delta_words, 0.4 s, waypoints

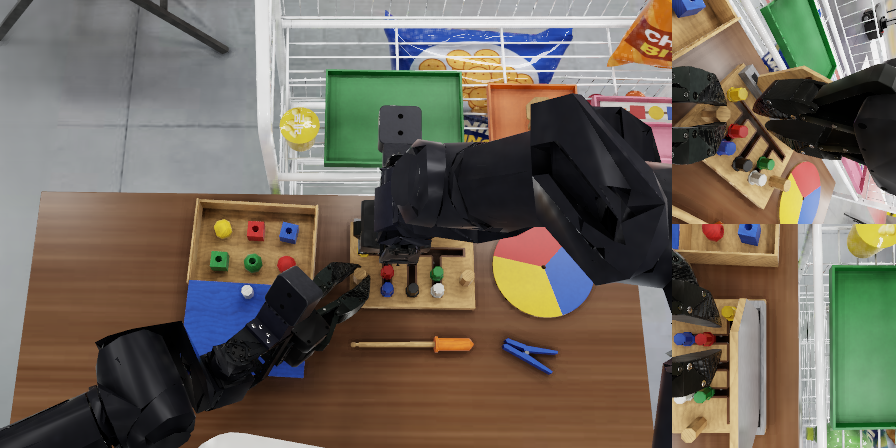R 69 998 286, 1 99 10, 100 -1 -2, 25. L 31 1020 254, 60 55 58, 69 0 -72, 16. Camera 1070, 0 95 31, 100 0 0

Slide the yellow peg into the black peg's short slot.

R left 31 down 7 away 7 tipaway 0 open 1 L left 4 down 9 near 4 tipnear 1 tipleft 1 close 16
